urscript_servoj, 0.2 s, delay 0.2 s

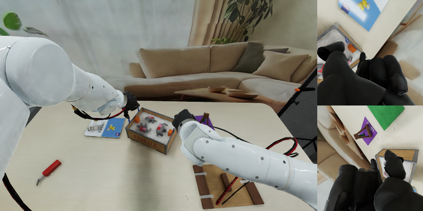R joints -44 -45 18 -116 -79 21 56, 475 -129 179, 19 -13 -97, -98 -9 -18, 35, tips -10 -130 194, -8 -173 192, -20 -127 109, -5 -129 101, 11 -125 93. L joints -21 -94 90 -73 -37 -3 23, 599 153 151, -6 4 -100, 98 -18 -7, 44, tips -32 107 193, -32 162 189, -33 122 110, -15 126 104, -3 128 97. Camera 82 -11 704, 72 1 -70, 0 -100 -1
servoj([-0.7709, -0.7862, 0.3140, -2.0212, -1.3816, 0.3658, 0.9756]) # right
rq_move(161) # right
set_thumb([-0.010, -0.130, 0.194]) # right
set_index([-0.008, -0.173, 0.192]) # right
set_middle([-0.020, -0.127, 0.109]) # right
set_ring([-0.005, -0.129, 0.101]) # right
set_little([0.011, -0.125, 0.093]) # right
servoj([-0.3639, -1.6421, 1.5782, -1.2778, -0.6395, -0.0456, 0.3954]) # left
rq_move(136) # left
set_thumb([-0.032, 0.107, 0.193]) # left
set_index([-0.032, 0.162, 0.189]) # left
set_middle([-0.033, 0.122, 0.110]) # left
set_ring([-0.015, 0.126, 0.104]) # left
set_little([-0.003, 0.128, 0.097]) # left

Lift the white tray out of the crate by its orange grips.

servoj([-0.7705, -0.7905, 0.3119, -2.0179, -1.3831, 0.3662, 0.9779]) # right
rq_move(153) # right
set_little([0.011, -0.125, 0.092]) # right
servoj([-0.3218, -1.6846, 1.6010, -1.1392, -0.5461, -0.1951, 0.3734]) # left
rq_move(132) # left
